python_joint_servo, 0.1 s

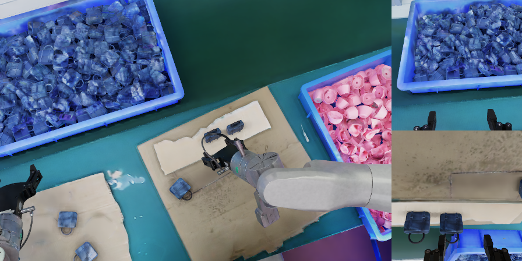R joints 35 43 -65 -121 -75 -31 69, 370 -87 93, 48 17 -86, -24 97 6, 51. L joints 23 49 -14 -124 -66 46 23, 431 345 158, 78 -3 -62, -3 -100 1, 70. Camera 159 35 1098, 26 -8 -96, -30 -95 0
right.servo_j([0.614, 0.756, -1.136, -2.105, -1.305, -0.544, 1.201])
right.gripper.move(0.051)
left.servo_j([0.405, 0.858, -0.238, -2.173, -1.154, 0.798, 0.398])
left.gripper.move(0.070)

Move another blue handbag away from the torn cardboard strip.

right.servo_j([0.651, 0.664, -1.241, -2.157, -1.301, -0.533, 1.270])
right.gripper.move(0.064)
